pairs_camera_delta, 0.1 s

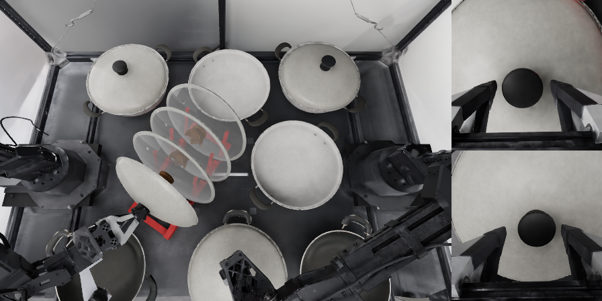R 29 291 484, -18 37 91, -50 -83 24, 56. L -200 146 518, 70 -40 60, -54 26 80, 56. Camera 691, 0 -28 -96

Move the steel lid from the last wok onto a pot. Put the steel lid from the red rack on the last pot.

R: position x=-2 y=+4 z=+17 rotation rx=+0.6 ry=+1.0 rz=-0.1 grip=+1 | L: position x=+4 y=-1 z=+2 rotation rx=-0.2 ry=-1.4 rz=+0.6 grip=+1
